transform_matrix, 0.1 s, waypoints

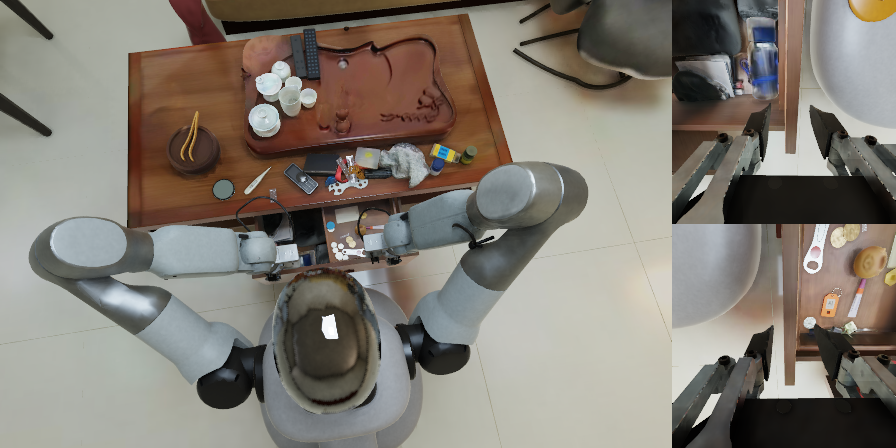R 237 -201 280, 0 0 -100, 100 -1 0, 39. L 240 146 282, 0 0 -100, -100 1 0, 38. Camera 71 -14 1398, 25 -4 -97, -14 -99 0
right matrix: 0.006 1.000 0.001 0.237 1.000 -0.006 -0.003 -0.201 -0.003 0.001 -1.000 0.280; gripper: 0.039
left matrix: -0.008 -1.000 0.004 0.240 -1.000 0.008 -0.004 0.146 0.004 -0.004 -1.000 0.282; gripper: 0.038

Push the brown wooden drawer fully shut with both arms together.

right matrix: -0.002 1.000 0.003 0.236 1.000 0.002 0.000 -0.201 0.000 0.003 -1.000 0.279; gripper: 0.038
left matrix: -0.014 -1.000 -0.007 0.236 -1.000 0.014 -0.004 0.146 0.005 0.007 -1.000 0.279
